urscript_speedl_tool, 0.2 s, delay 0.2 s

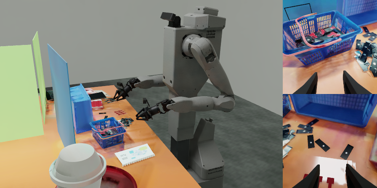R -205 765 1981, -67 45 -58, -66 -2 75, 37. L -24 744 1585, -92 39 -5, -5 2 100, 37. Camera 883, 0 34 94, 100 0 0

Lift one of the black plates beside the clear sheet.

speedl(in_tool([-0.004, -0.007, 0.116, 0.62, -0.16, -0.27]), a=5) # right
rq_move(148) # right
speedl(in_tool([0.003, 0.087, 0.050, -0.50, -0.01, 0.25]), a=5) # left
rq_move(148) # left
